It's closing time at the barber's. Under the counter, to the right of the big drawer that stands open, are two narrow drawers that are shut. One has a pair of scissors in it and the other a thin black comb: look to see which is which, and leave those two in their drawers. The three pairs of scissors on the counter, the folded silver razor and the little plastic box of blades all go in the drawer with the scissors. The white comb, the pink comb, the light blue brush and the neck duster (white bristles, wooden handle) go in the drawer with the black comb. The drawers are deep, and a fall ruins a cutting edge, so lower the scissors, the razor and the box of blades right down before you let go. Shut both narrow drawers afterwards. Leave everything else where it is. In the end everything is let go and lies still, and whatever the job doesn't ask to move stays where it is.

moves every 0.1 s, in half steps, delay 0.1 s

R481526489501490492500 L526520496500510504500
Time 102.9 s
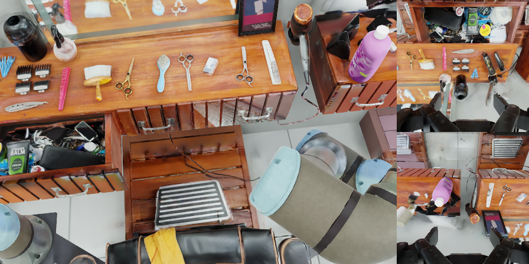C563 R609675419497587549401503488087 L348678393496588547401501489088

R461552479501480486500 L551540491499518510500
R434590463504464476500 L587568484501530516500
R423604457504458470500 L604580481501536520500
R413616450502454466500 L616592478501542522500
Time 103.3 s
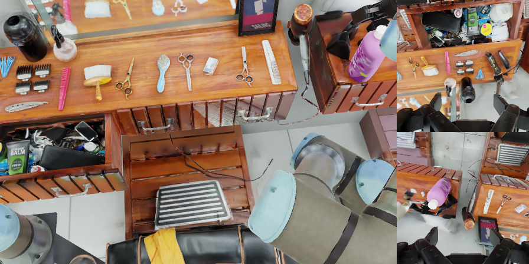C563 R599688414499587550406515471087 L360688390496588547400493505088

R413616450502454466500 L616592480500542524500
R413616452502454468500 L616592478500540524500
R413618452502454466500 L618590478500540524500
R413616452500454466500 L618590478498540524500
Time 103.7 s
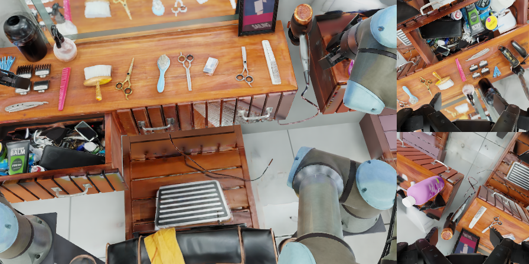C563 R583710405502586551423534446087 L382705387495587549407478530088

R413618450500454466500 L616592480501542522500
R413618450498454466500 L616592478500540524500
R413618450500454466500 L616592478500540524500
R413618452498456466500 L618592478498540524500
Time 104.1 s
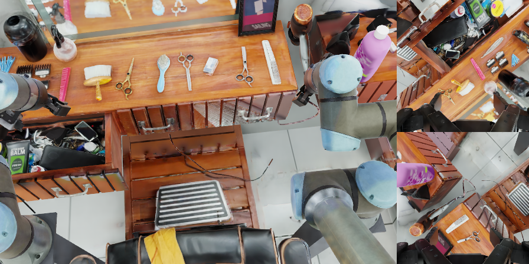C563 R567731396506585552451548427087 L403721383495586550422465552088

R413620452498456466500 L616592480498542524500
R415622454496456466500 L616592480500542524500
R419624456498456466500 L616592478500540526500
R430632475498460470500 L616594478500540524500
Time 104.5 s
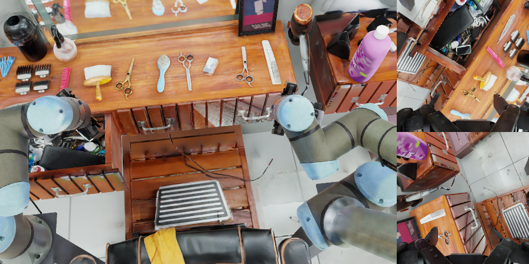C563 R552752388509584553484554418087 L424738379495586551444455570088

R438640492498466472500 L616594478498540526500
R463644520497474478500 L613596484500540524500
R477644537497482484500 L611598487500538524500
R497620550499490492500 L598608503501534520500
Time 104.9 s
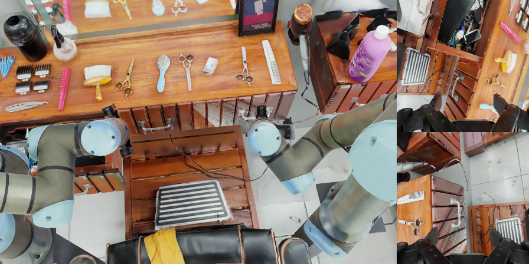C563 R543778390512583555507554416087 L445755376495585552470449581088

R503600550498496496500 L585618514499530520500
R506552532 L558628536499522514500
R503524514 L541630549499516510500
L516614555500508506500
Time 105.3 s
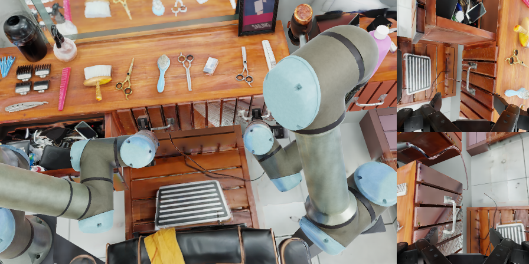C563 R544790397512583554509553416087 L457777381495585552488447584088

L507594549
L500550530
L499522512
hold
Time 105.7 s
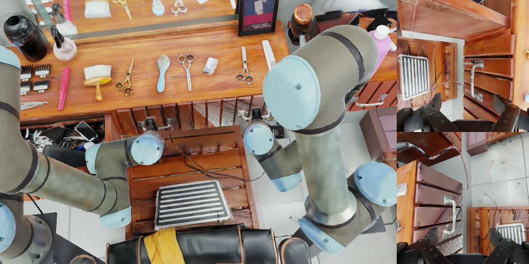C563 R544790396512583554509553416087 L458789387494585552491447584088

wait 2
R503526514492500499500 L499528512494500500500
R506554528486500499500 L498558526486500497500
R513590547478500497500 L495594544480500497500
R515602551478500497500 L495606550478500497500
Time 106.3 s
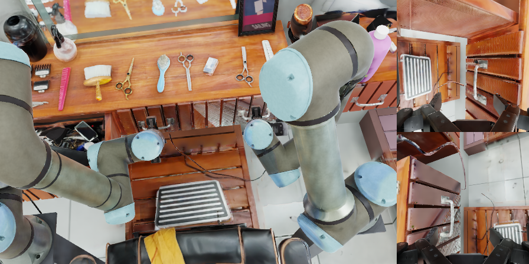C563 R545798401513587548510547412087 L457798391495588547490453588088

R515598551484500497500 L495602548486500499500
R513586543492500499500 L495590544492500499500
R510562529 L496564528
R509548519 L497548520
